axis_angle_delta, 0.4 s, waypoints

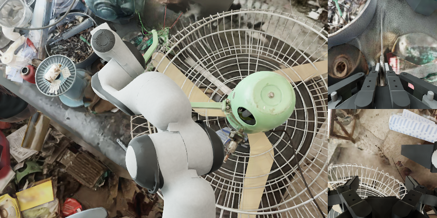R 336 -304 318, 1 -1 -100, -100 -1 -1, 85. L 712 601 35, 25 17 -95, 55 -83 0, 7. Camera 260 234 1140, 21 16 -96, 5 -99 -15

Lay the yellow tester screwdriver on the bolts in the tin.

left position: 1.5 1.7 7.1; rotation: -0.06 -0.37 0.93 20.0; gripper: 0.0
